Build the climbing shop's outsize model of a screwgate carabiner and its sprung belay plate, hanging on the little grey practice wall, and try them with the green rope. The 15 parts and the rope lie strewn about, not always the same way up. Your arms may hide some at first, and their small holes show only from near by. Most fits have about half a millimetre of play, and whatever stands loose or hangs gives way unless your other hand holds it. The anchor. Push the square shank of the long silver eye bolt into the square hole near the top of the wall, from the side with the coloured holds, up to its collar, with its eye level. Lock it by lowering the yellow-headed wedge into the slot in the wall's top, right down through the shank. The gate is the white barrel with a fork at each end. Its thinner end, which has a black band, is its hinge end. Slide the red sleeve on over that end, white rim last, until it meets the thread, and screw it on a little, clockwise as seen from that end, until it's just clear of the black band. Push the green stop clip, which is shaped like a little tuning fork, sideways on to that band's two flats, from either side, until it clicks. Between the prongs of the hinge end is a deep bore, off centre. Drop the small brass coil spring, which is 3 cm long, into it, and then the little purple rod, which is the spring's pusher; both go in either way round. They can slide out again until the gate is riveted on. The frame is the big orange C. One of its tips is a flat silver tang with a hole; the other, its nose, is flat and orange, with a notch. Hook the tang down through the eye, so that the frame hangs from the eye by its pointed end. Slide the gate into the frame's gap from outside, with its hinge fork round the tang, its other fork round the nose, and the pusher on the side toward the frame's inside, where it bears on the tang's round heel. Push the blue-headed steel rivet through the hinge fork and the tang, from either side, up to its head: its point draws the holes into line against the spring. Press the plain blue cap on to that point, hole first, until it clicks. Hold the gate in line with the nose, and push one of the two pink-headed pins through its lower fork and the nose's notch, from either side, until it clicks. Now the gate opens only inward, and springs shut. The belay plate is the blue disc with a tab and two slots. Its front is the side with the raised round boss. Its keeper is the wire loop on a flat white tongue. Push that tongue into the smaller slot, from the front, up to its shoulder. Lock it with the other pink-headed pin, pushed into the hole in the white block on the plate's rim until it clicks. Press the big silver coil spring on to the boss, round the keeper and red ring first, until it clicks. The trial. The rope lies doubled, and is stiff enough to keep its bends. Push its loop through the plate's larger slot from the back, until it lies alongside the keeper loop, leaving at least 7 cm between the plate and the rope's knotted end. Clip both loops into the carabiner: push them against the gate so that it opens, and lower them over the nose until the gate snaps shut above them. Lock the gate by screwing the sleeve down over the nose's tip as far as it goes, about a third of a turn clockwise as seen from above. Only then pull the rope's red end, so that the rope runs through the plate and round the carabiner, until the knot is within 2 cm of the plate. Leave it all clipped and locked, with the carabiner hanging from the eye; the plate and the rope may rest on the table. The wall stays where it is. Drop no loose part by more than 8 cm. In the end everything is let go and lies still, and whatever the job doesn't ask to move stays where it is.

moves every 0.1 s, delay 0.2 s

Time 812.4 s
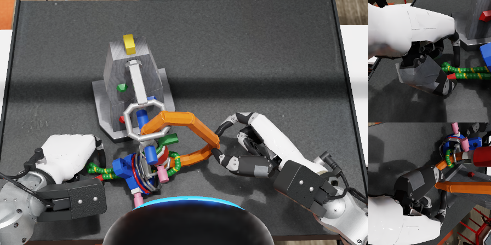C565 R521683326406534511510495599017e580645263 L474706322546589500497502400026e434644263

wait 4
L496489500500500500505
L491480500500500500505
L485469505501498498506
L484466509501496496505
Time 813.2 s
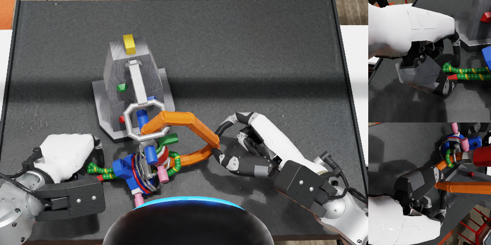C565 R521683326406534511510495599017e580645263 L473705322546589500497502400027e433643262

L483458518502492491508
L484452524503489488507
L488451524504486485509
L490453521504484484508
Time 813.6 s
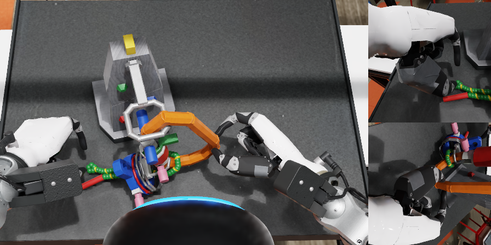C565 R521683326406534511510495599017e580645263 L467690326553585505505503400032e430635260

L496458514504482484510
L502462510504482484508
L509469503504482484509
L513473499504483484508
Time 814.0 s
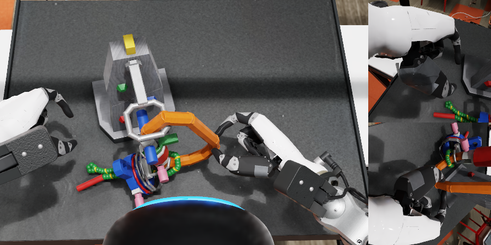C565 R521683326406534511510495599017e580645263 L465677331565573520525504403041e428631258

L520479491504483484507
L525483487505483485505e503520490
L530491481504484486500e506531491
L529496480504486488500
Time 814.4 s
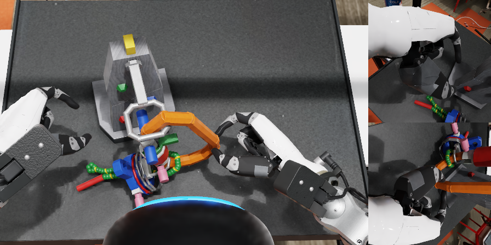C565 R521683326406534511510495599017e580645263 L471671329571560535543501410046e428632255

L523500481503489492500
L519505482501492494500
L517509483500495497500
L514509485499496498500
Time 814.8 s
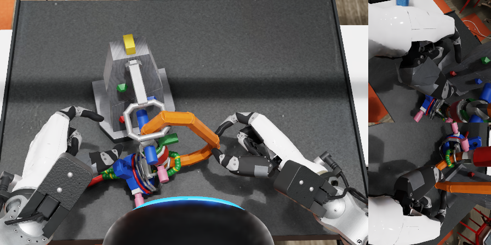C565 R521683326406533511510495599017e580645263 L482669322573546551558498419046e432644252

L512508487500497498500
L509507490
L509506491500499499500e502503500
L508504493e501501501
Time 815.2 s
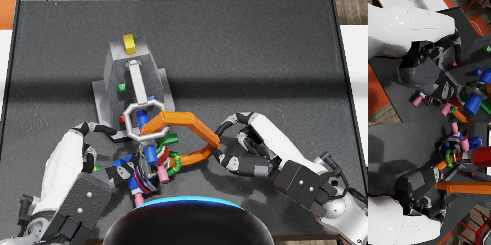C565 R521683326406533511510495599017e580645263 L486671318572544554562496422046e435649252

L509505492500499498500
L509506491
L508504492500499498500
L505502494
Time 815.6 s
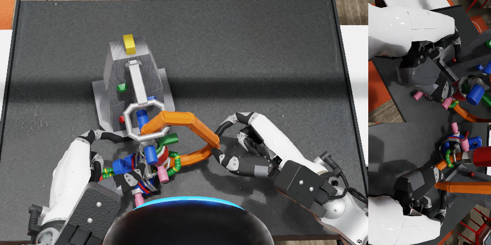C565 R521683326406533511510495599017e580645263 L488672317571542556563495423046e436651252

L504502496
L502502497
L502502497
L502502497
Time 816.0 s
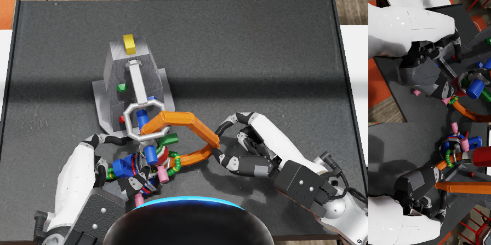C565 R521683326406533511510495599017e580645263 L489672316571541557564495423046e437652251

L502502497
L502502497
L502502497
L502502497
L502502497
L502502497
L502502497
L502501498
L502501498
L502501498
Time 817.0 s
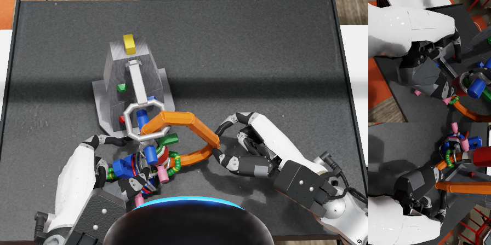C565 R521683326406534511510495599017e580645263 L489673316571542557564495423046e437652251

L502501498
L501501498
L501500498
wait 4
L506504503
L510507506
L510510507
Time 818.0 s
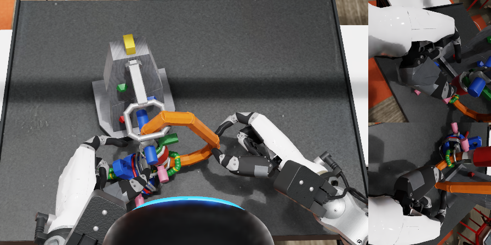C565 R521683326406533511510495599017e580645263 L490672316572541556563495423046e438653251

L506511506
L506509505
L506507505
L504505504
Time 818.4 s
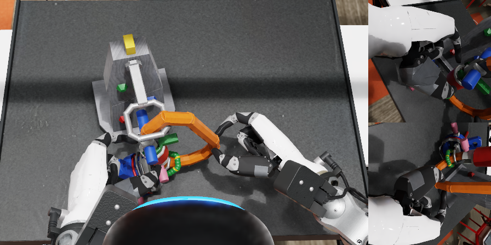C565 R521683326406533511510495599017e580645263 L494675318572541556563494423046e440655254

L503505504e502500509
L504505504e502500510
L505505503
L504505501
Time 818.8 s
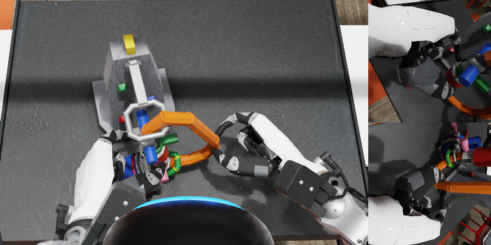C565 R521683326406533511510495599017e580645263 L495675319571542556563496423046e442657256

L502503501
L501501501
hold
hold
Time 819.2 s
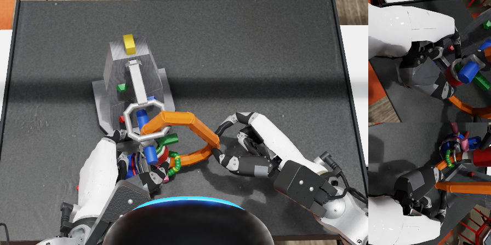C565 R521683326406533511510495599017e580645263 L496677320571542556563495423046e442657257

hold
L501501502500500501495
L500501502500499501495
L500502501499500501460
L500502500499500501460
L499501500499500501469
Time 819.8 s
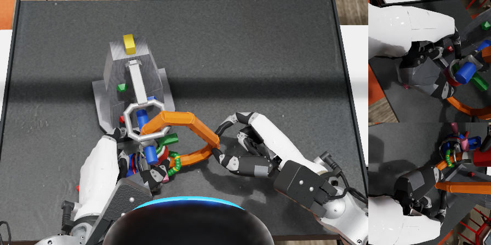C565 R521683326406533511510495599017e580645263 L496676320571542557564496423036e442657258

L499501500500500500469
L500501500500500500469
hold
hold
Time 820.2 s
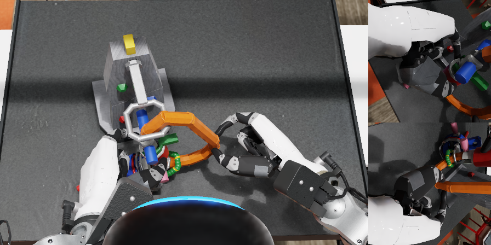C565 R521683326406534511510495599017e580645263 L496676320571542556564495423036e443657258

hold
hold
L499502500501507501490
L499502500502514501490
L500502500503518501490
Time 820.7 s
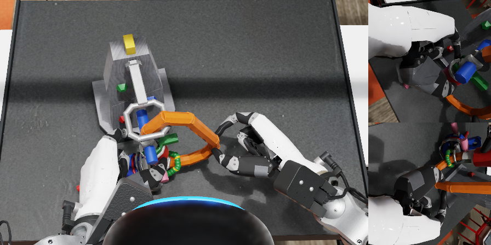C565 R521683326406534511510495599017e580645263 L496676321572542555562496422036e441655258

L499502501503518502490
L499502501503518502490
L499502500503519502490
L499502501503519501490
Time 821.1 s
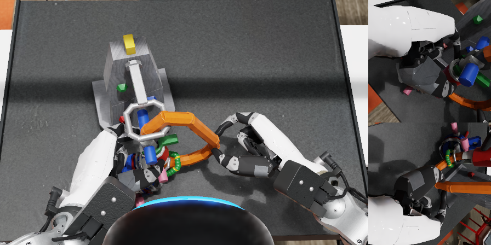C565 R521683326406534511510495599017e580645263 L496677321582541539543500410036e435648257

L498502501503519501490
L498503501503519502490
L498503501503519502490
L498503501503519502490
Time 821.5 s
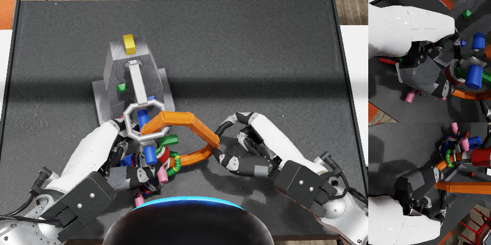C565 R521683326406534511510495599017e580645263 L497677321589541521521504402036e432643258

L497503500503519502490
L496503500502512502490
L496502500500505501490
L497502500
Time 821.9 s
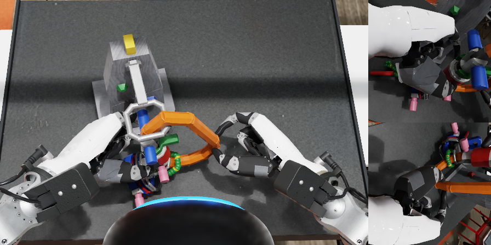C565 R521683326406534511510495599017e580645263 L497677321591541503500508400036e432642260

L498502501
L497502501
L497502501
L497502501
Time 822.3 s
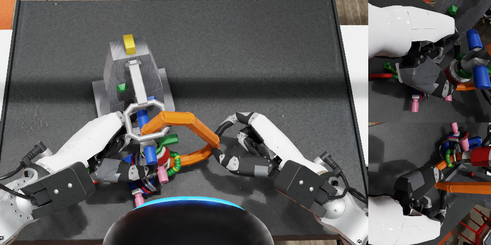C565 R521683326406534511510495599017e580645263 L497677321591541502499508400036e432642260

L497502501
L497502501
L497502501
L497502501
L497501501
L497501501
L497501501
L498501501
L498501501
